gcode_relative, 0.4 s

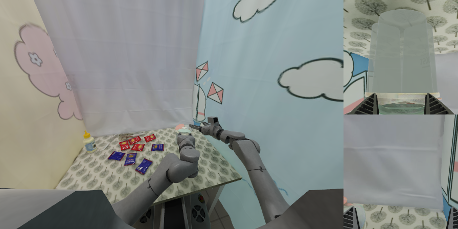R 432 -200 165, 90 34 -29, 35 -94 0, 118. L 316 -84 149, 94 -10 -34, 10 99 0, 62. Base. Camera -239 28 588, 89 -2 -45, -1 -100 2

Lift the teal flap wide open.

T1 G91 G1 X0.0 Y0.1 Z0.6
T2 G91 G1 X10.2 Y-0.3 Z20.3 A0.0 B0.0 C0.0 S62.5
